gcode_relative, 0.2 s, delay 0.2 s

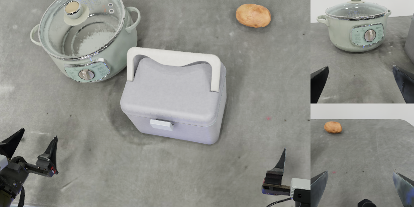R 239 -304 121, 96 -3 -27, -4 -100 -2, 88. L 239 276 129, 96 -13 -26, -14 -99 -1, 88. Camera 15 -194 818, 41 26 -88, 14 -96 -22

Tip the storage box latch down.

T1 G91 G1 X4.1 Y30.3 Z18.1 A-0.5 B2.1 C5.9 S32.5
T2 G91 G1 X8.7 Y-15.0 Z18.8 A-1.3 B1.7 C-1.3 S41.6
